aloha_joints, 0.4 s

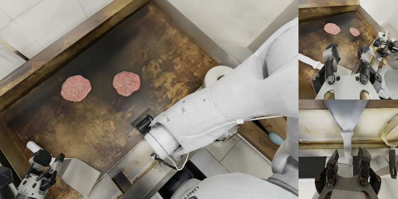R joints 56 -91 -53 -122 113 33 17, 225 -65 51, -14 0 -99, 0 -100 0, 59. L joints 62 -11 -62 -109 -10 -26 -28, 450 225 201, 50 -78 -36, -69 -62 38, 55. Camera 277 -14 752, 19 -17 -97, -67 -74 0
[1.075, -0.195, -1.079, -1.899, -0.183, -0.445, -0.488, 0.46, 0.976, -1.584, -0.925, -2.132, 1.980, 0.571, 0.292, 0.49]

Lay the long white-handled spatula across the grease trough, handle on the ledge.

[0.922, -0.267, -1.049, -1.992, -0.083, 0.109, -0.790, 0.46, 1.202, -1.379, -0.951, -2.221, 1.811, 0.647, 0.532, 0.50]
